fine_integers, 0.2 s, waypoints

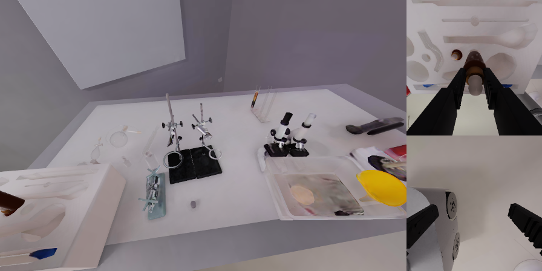R 253 -423 -330, 19 0 -98, -1 -100 0, 82. L 466 574 283, 0 0 -100, 9 -100 0, 20. Base. Camera 327 0 623, 71 1 -71, 0 -100 -1
25294,-42303,-32952,31247,-116,3010,8200,46630,57440,28317,31348,1465,-62,1967,0,0,0

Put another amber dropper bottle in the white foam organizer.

25279,-42310,-32952,31246,-125,3009,8200,46527,57527,27343,31349,1487,-78,660,0,0,-1
